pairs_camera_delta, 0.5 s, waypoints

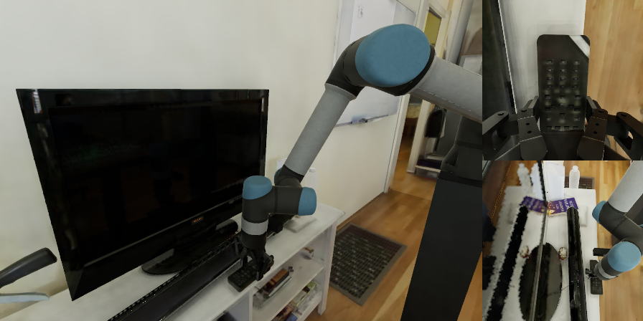R 32 336 720, -4 94 34, 71 26 -65, 52. Camera 868, 0 -96 -29

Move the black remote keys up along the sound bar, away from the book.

position x=-1 y=+5 z=+2 rotation rx=+0.0 ry=+0.0 rz=+0.2 grip=-40
